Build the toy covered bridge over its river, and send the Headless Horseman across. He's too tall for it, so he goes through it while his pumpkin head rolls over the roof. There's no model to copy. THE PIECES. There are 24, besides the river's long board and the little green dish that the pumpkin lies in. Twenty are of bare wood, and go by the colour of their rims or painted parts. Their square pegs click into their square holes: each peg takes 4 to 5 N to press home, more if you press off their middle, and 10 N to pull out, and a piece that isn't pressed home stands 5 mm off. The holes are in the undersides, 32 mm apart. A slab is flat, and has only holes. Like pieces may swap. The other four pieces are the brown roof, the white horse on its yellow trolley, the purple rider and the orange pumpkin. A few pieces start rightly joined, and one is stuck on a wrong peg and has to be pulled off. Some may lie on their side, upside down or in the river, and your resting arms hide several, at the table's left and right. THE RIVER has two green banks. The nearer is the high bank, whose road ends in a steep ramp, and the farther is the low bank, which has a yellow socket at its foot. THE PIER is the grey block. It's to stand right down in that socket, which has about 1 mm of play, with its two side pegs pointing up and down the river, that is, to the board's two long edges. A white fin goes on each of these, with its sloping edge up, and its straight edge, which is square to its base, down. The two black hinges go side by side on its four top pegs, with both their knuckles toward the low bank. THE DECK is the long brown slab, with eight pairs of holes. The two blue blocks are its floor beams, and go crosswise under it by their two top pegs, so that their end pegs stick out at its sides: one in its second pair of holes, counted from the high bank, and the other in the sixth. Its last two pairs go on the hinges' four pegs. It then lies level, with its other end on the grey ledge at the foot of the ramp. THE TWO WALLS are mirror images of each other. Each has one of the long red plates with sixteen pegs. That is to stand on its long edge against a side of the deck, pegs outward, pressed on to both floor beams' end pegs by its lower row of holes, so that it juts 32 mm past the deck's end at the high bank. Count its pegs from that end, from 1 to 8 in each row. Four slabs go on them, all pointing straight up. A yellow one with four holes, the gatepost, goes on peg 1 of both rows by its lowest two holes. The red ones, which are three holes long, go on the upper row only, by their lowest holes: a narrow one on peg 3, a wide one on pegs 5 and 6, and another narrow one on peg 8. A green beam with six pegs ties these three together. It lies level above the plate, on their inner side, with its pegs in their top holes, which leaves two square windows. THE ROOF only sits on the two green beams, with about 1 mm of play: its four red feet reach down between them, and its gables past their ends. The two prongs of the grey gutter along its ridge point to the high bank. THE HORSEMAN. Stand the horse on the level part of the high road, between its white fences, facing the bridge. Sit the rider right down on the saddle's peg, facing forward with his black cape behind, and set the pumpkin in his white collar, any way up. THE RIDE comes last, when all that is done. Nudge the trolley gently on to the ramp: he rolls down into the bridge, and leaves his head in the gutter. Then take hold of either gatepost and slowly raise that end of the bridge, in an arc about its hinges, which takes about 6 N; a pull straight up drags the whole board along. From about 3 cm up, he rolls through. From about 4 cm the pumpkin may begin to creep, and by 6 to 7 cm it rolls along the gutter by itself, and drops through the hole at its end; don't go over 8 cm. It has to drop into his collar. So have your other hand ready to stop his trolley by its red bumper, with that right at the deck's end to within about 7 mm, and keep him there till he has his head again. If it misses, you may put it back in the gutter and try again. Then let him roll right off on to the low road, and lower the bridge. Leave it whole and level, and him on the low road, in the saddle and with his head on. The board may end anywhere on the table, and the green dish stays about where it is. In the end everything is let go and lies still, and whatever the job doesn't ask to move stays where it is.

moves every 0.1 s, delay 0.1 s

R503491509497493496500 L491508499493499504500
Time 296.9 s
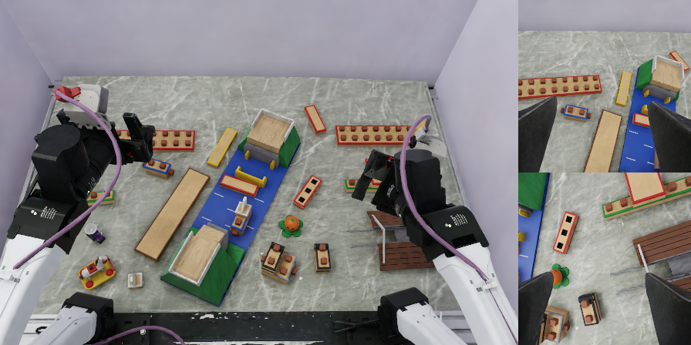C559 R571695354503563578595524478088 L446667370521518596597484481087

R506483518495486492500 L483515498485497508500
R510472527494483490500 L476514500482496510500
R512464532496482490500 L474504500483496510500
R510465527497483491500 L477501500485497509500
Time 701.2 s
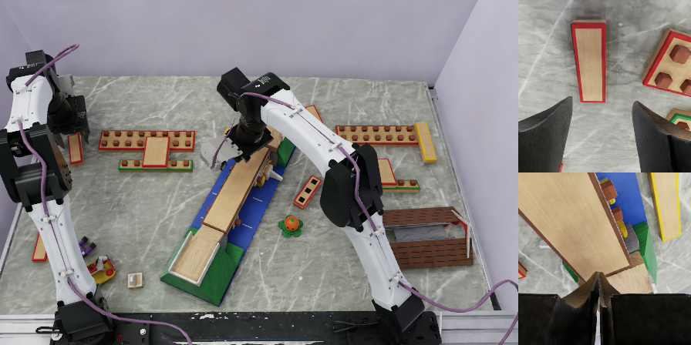C559 R505720391484598507432484571000 L388735406495597522596499528057

L490502503503500501500
L492503502
L494503502
L496503501
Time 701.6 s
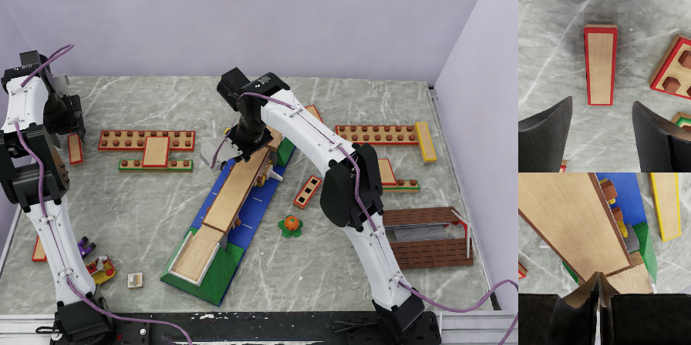C559 R505720391484598507432484571000 L386734407494597524596499530057

L498503501
L498503501
L498503501
L498503501
L499503500
L499502499
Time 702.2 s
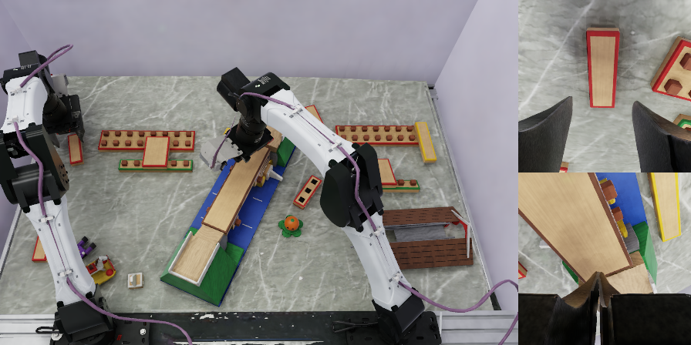C559 R505720391484598507432484571000 L386735407494597525596499529057

L500501500
L500498501
L500498501
L500498500
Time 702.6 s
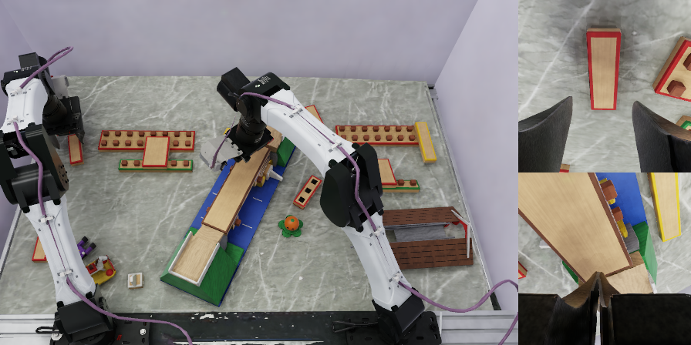C559 R505720391484598507432484571000 L385736407494597525596499528057

L500498500
L500498500
L500498500
L500498500
hold
L500498500
L500498500
L500498500
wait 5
L500505501
L500511502
L500516502
L500520503
L500521503
L499517503
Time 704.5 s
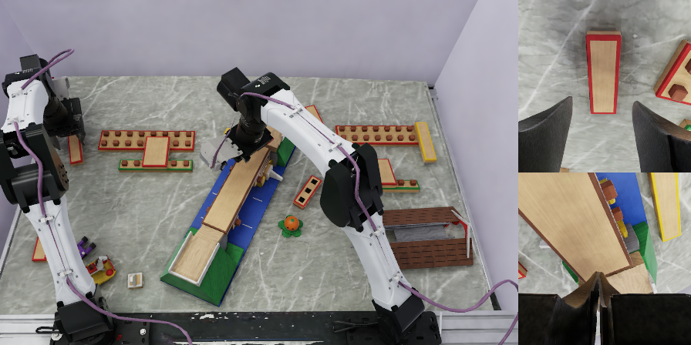C559 R505720391484598507432484571000 L385738407494597525596499528057

L499519503
L500522502
L500524501
L501527500
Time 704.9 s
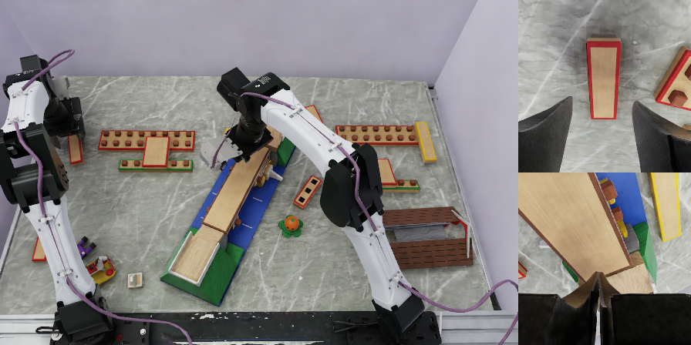C559 R505720391484598507432484571000 L385738408493596527596499528057

L501526500
L501525499
L501523499
L501522499
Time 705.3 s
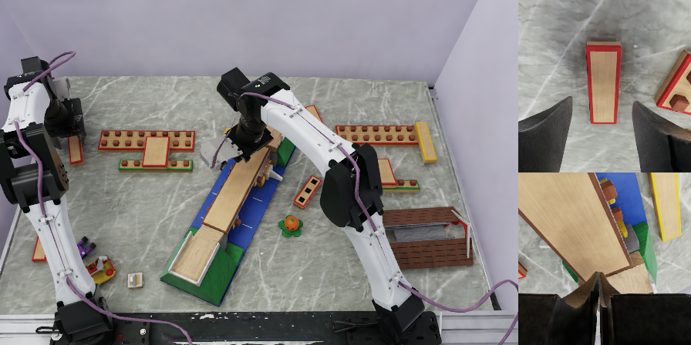C559 R505720391484598507432484571000 L385739409493596528596499528057

L502522498497499498500
L502523497497499498500
L502521497497499498500
L501514498
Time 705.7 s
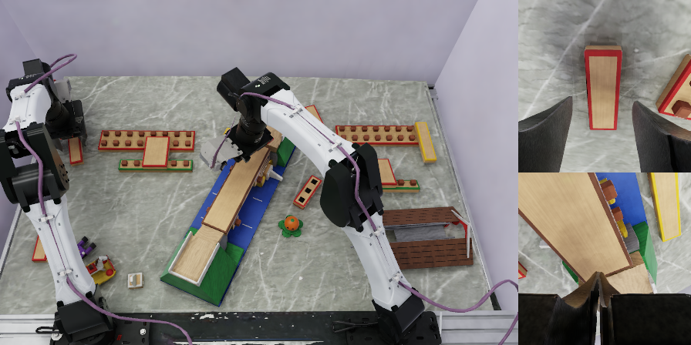C559 R505720391484598507432484571000 L385744408494597525596499528057

L500504501
L499497502
L499496502
L499496502
L499496502502500500460
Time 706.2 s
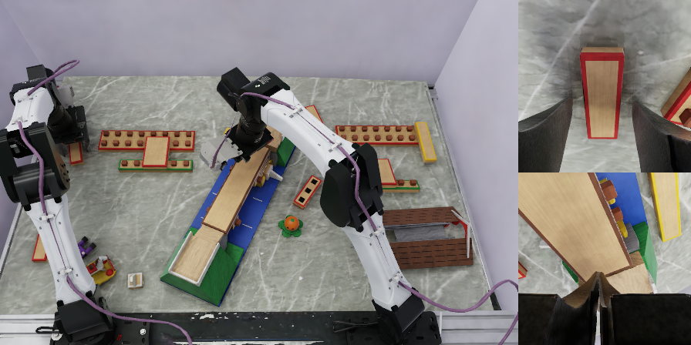C559 R505720391484598507432484571000 L385746408494597524596499528057

L499496502502500500460
L500496502501500500460
L500496501501500500469
L500496501501500500469
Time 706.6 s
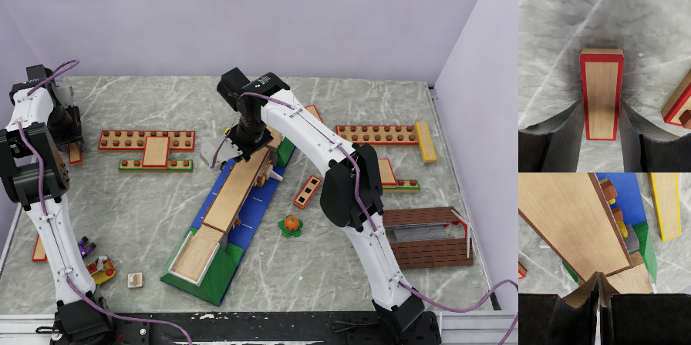C559 R505720391484598507432484571000 L385746408494597525596498528031

L500496501501500500469
L500496501
L500496501
L500496501
L500496501
L500496501
L500496501
L500496501
L500496501
L500496501
L500497501
L500497500
L500497501
L500497500
L500497500
L500497500
L500497500
L499497500
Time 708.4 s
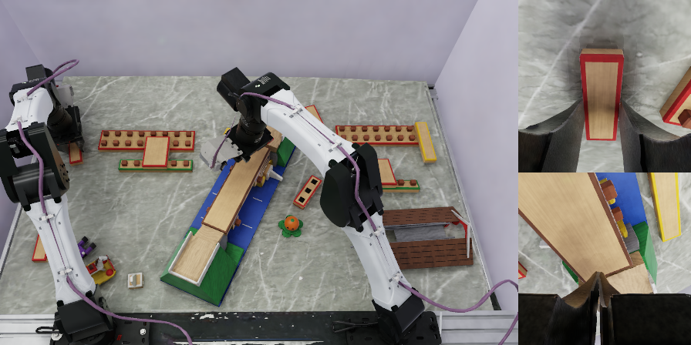C559 R505720391484598507432484571000 L385746408495597525596498528031

L499498500
hold
hold
hold
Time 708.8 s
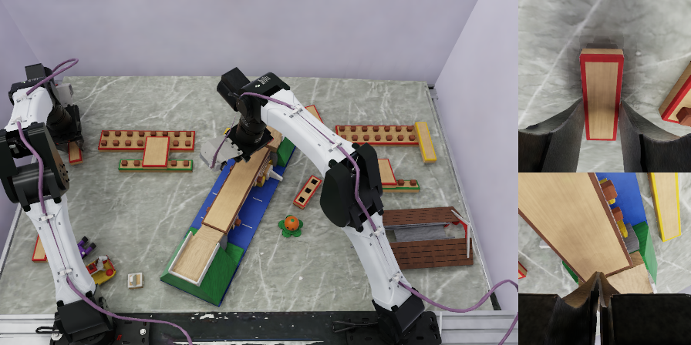C559 R505720391484598507432484571000 L385745408495597526596498528031

hold
L503487496498500500490
L507474493496501500490
L522461495498504500490
L534450499502507501490
L546457501503510501490
L555471501503512501490
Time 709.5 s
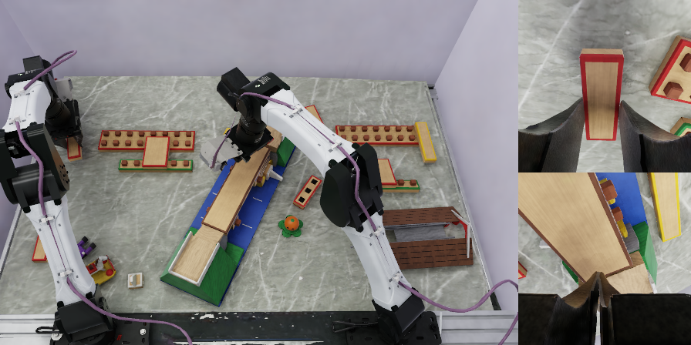C559 R505720391484598507432484571000 L391733408495596528597498524031

L557490497500512501490
L539506494497508500490
L535511497498507500490
L532509500500506501490
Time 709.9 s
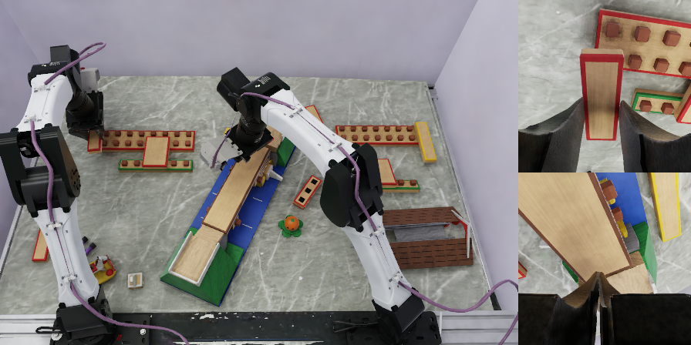C559 R505720391484598507432484571000 L406729407499596528599498512031

L534507499501507501490
L536504502502507501490
L526501504502505501490
L517504503501503501490
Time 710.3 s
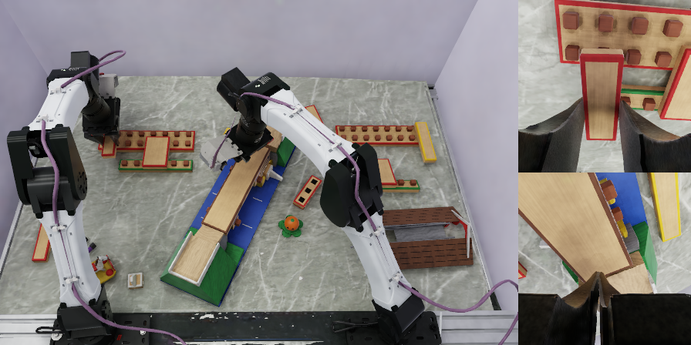C559 R505720391484598507432484571000 L415731406501596528600498505031

L511509500
L510512498499502501490
L512511497
L512508500
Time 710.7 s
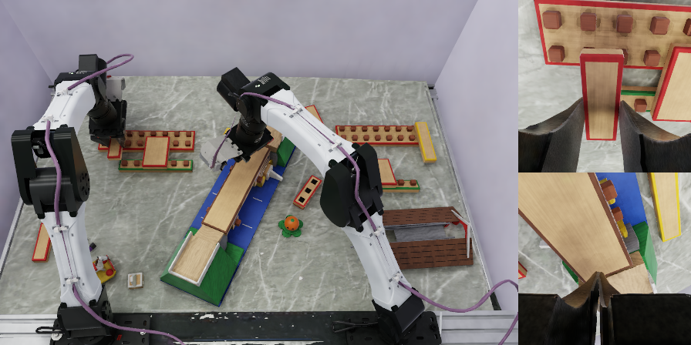C559 R505720391484598507432484571000 L417734405501596527600498504031

L511508500500502501490
L510507500
L510507500499502501490
L509506500
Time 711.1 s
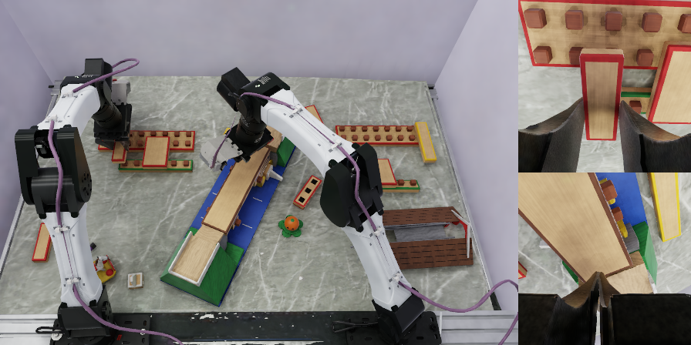C559 R505720391484598507432484571000 L419736404501596527600498503031

L507504501
L505504501
L504504501
L504504501
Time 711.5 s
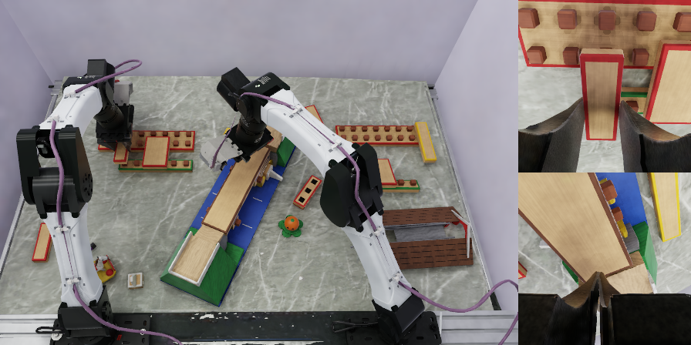C559 R505720391484598507432484571000 L420736404502596527600498502031

L504504501
L504504501
L503503501
L501503501
L499503501
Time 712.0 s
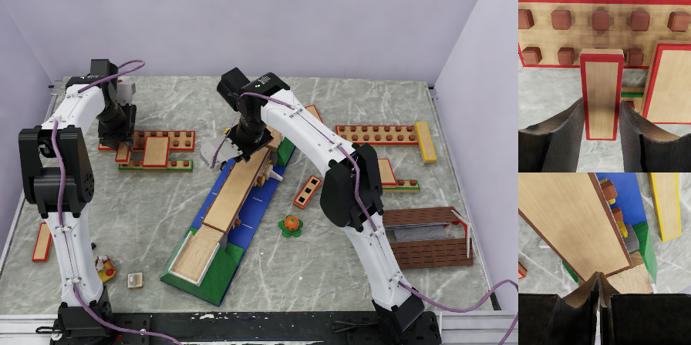C559 R505720391484598507432484571000 L421736404501596527600499501031

L499503500
L499503501
L499503501
L499503501
L499503500
L499503501
L499503501
L499502501
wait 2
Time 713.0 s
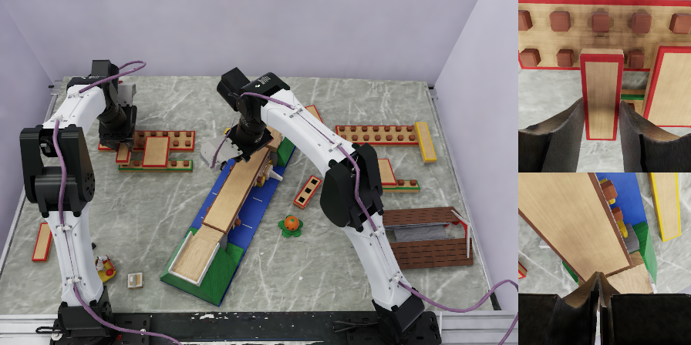C559 R505720391484598507432484571000 L421737404501597526600499501031

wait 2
L499501500
L499503500
L498503500
L496504499501499500490
L496504499
L498504498
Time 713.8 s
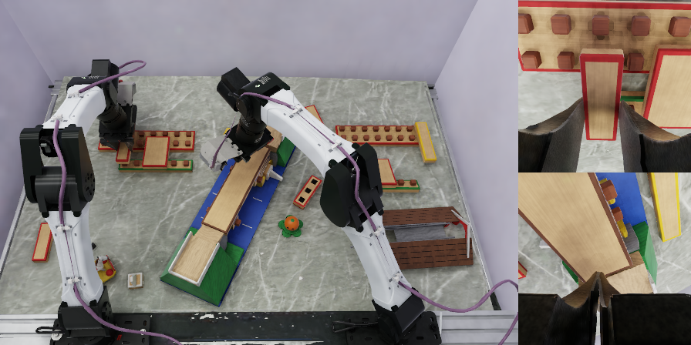C559 R505720391484598507432484571000 L421737406501596528600499501031

L499505496
L499505494
L499505494
L499505493
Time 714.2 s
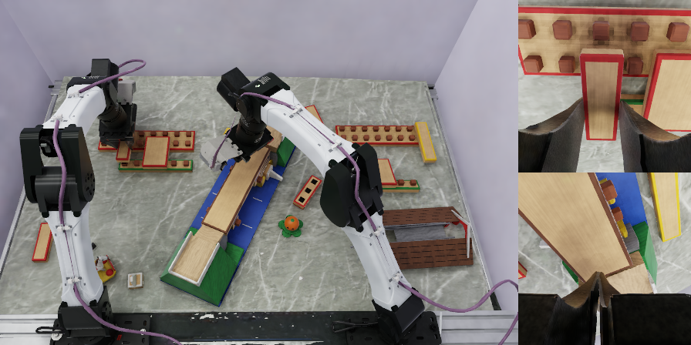C559 R505720391484598507432484571000 L421737406501596528600499501031

L499504494
L499501496
L499498499
L499497500
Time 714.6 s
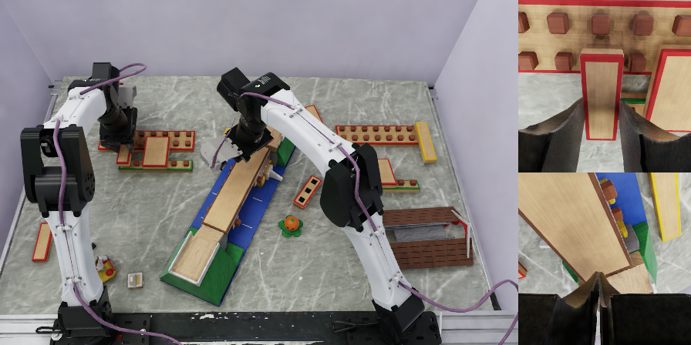C559 R505720391484598507432484571000 L421739404501596526600499501031

L499497500
L499497501
L500497501
L500497501
L500497501
L500497501
L500497501
L500497501
L500497501
L500497501
L500497501
L500497501
L500497500
L500497501
L500497501
L500499500
hold
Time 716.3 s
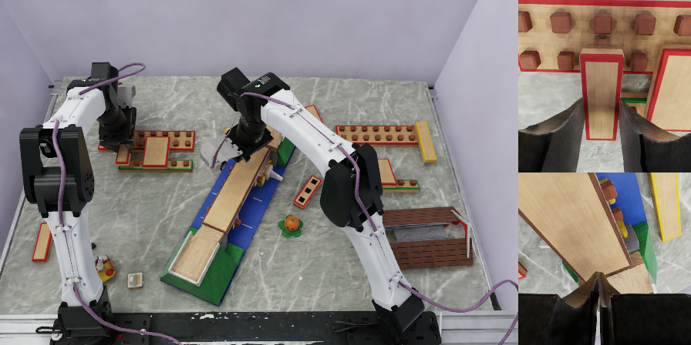C559 R505720391484598507432484571000 L421738404501596527600499502031

hold
L500501500
L500502500
L501503500
L501504500
L500505500
L500506500
L501507499
L501508498
L501508498
